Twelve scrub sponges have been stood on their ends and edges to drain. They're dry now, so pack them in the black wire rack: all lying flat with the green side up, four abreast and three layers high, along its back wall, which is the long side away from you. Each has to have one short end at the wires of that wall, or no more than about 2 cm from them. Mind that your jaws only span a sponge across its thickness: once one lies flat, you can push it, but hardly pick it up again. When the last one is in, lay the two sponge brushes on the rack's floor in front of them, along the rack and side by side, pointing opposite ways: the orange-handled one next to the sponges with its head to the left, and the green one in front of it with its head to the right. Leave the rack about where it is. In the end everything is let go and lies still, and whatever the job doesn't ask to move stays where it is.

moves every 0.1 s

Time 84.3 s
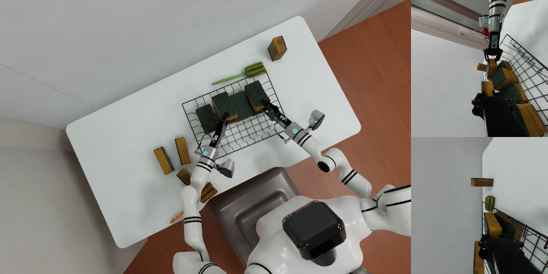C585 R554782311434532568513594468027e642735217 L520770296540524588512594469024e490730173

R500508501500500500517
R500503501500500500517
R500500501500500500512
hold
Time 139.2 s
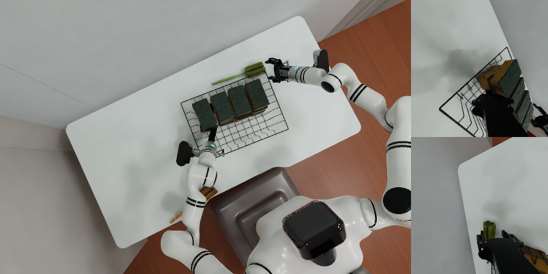C585 R564788347456582536527550418061e636700282 L507791283511587549521450584000e482721192

L501499505
L502499503
L502499501
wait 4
L503500503
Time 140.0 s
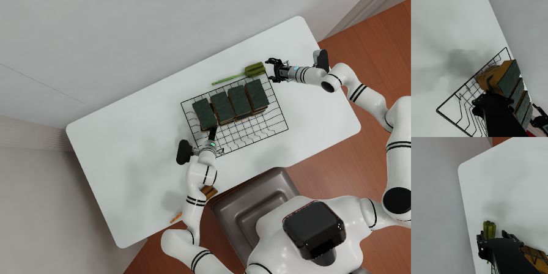C585 R564788347456582536527550418061e636700282 L507791284512587549521450584000e482720193

L504501505
L504501505
L504500504
L505500505
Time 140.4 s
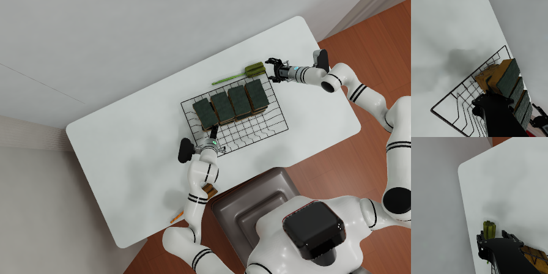C585 R564788347456582536527550418061e636700282 L509791286512587549521450584000e484721194

L504501504
L502500502
hold
hold
